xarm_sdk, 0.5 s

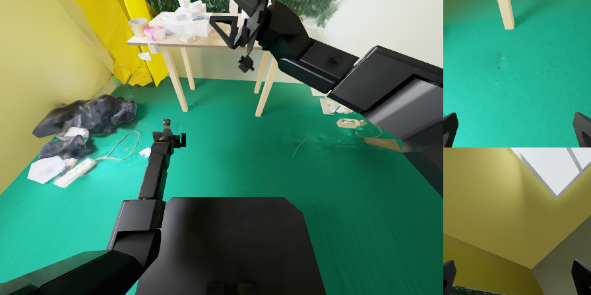R 617 33 200, -3 95 31, -69 -25 68, 99. L 600 279 -249, 83 10 -56, 2 -99 -14, 99. Base. Camera 220 26 277, 50 0 -87, 0 -100 0
right.set_servo_cartesian([617.3, 32.8, 199.9, 65.2, 41.5, 164.9])
right.set_gripper_position(840)
left.set_servo_cartesian([599.6, 279.3, -248.6, -166.1, -55.1, -10.1])
left.set_gripper_position(845)
base.move(0.0, 0.0, 0.0)

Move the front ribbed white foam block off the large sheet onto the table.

right.set_servo_cartesian([593.1, -33.7, 131.2, 147.5, 50.0, 245.1])
